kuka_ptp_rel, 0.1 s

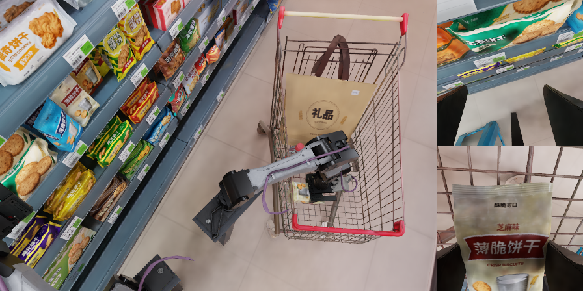R joints -115 177 99 -2 11 20, -183 -533 -455, -24 -6 -97, -69 72 12, 76. L joints 16 59 74 -53 14 10, 271 225 181, 81 -1 -59, -1 -100 1, 87. Camera -125 2 744, 30 -31 -90, -72 -70 1

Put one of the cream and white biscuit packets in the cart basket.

R: PTP_REL {A1 0.02, A2 -0.03, A3 -0.05, A4 0.04, A5 0.01, A6 0.01}
R: GRIP(72.7)
